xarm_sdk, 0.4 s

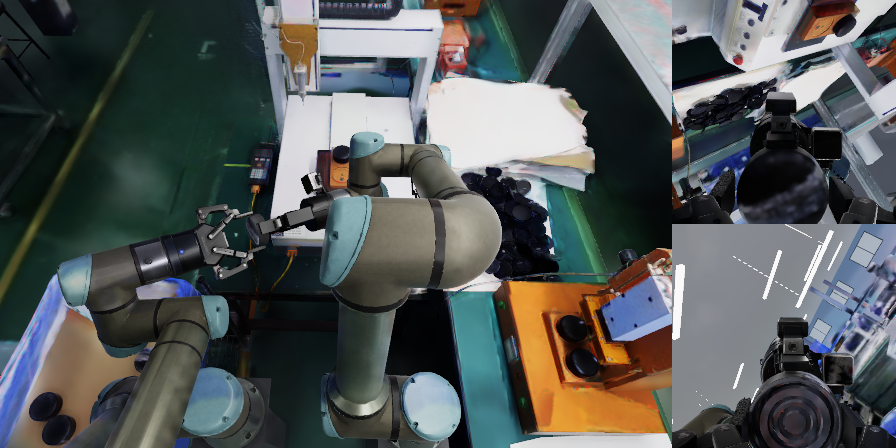R 294 131 347, -51 81 27, 33 48 -82, 62. L 291 137 350, 52 -81 -26, 79 33 51, 68. Camera -107 -27 993, 54 0 -84, 2 -100 1
right.set_servo_cartesian([293.8, 130.8, 346.9, -71.6, -30.7, 22.6])
right.set_gripper_position(605)
left.set_servo_cartesian([291.3, 136.5, 349.7, 117.1, 54.6, 55.0])
left.set_gripper_position(660)

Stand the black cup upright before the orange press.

right.set_servo_cartesian([296.0, 128.6, 352.7, -71.6, -30.6, 22.6])
right.set_gripper_position(211)
left.set_servo_cartesian([286.2, 144.6, 356.3, 117.2, 54.7, 55.1])
left.set_gripper_position(846)
